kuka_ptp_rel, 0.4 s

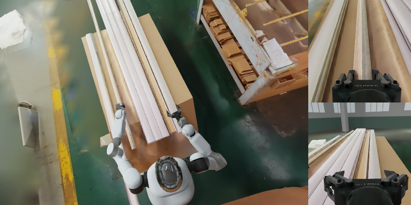R joints -75 55 20 126 39 -35 18, 535 -209 243, 94 17 -31, 18 -98 0, 102. L joints 14 -65 27 -43 -72 30 -21, 806 271 28, 70 4 -71, 7 -100 1, 42. Camera -1 15 1750, 38 -5 -92, -28 -96 -6

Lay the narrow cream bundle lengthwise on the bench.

L: PTP_REL {A1 -0.19, A2 -1.79, A3 0.98, A4 4.28, A5 1.02, A6 -1.94, A7 2.48}
L: GRIP(0.0)
